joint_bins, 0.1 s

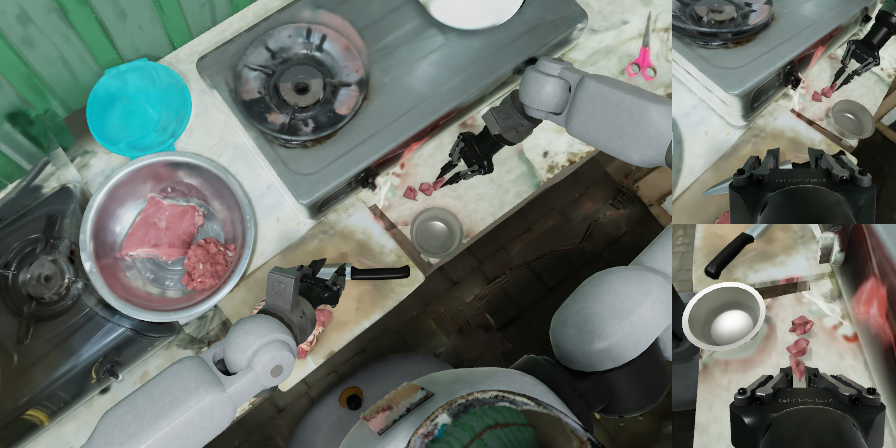R joints -34 15 -36 81 25 10 -56, 358 -369 133, 8 57 -82, 99 -14 0, 14. L joints 5 -45 67 -125 -97 26 -36, 325 -85 259, 27 -61 -74, -77 -60 21, 35. Camera 120 57 1386, 22 -16 -96, -58 -81 0

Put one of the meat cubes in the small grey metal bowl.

128 128 128 128 128 128 128 0 126 153 134 117 151 126 142 90
